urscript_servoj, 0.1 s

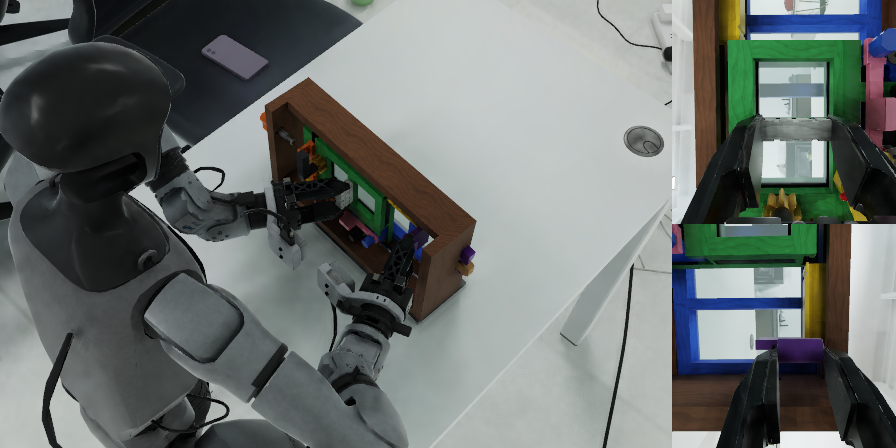R joints -23 -71 66 -26 -21 32 -44, 299 -156 142, 94 35 -1, 1 1 100, 28. L joints -64 37 -105 -13 2 52 52, 316 -23 109, 82 -57 1, 1 0 -100, 42. Camera -168 -475 1054, 40 38 -84, 69 -72 0
servoj([-0.4050, -1.2328, 1.1566, -0.4456, -0.3597, 0.5533, -0.7649]) # right
rq_move(166) # right
servoj([-1.1148, 0.6411, -1.8302, -0.2239, 0.0287, 0.9036, 0.9001]) # left
rq_move(121) # left

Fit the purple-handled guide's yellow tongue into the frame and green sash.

servoj([-0.4144, -1.2074, 1.1651, -0.4609, -0.3721, 0.5856, -0.7443]) # right
rq_move(187) # right
servoj([-1.1205, 0.6382, -1.8295, -0.2375, 0.0261, 0.9163, 0.8921]) # left
rq_move(255) # left
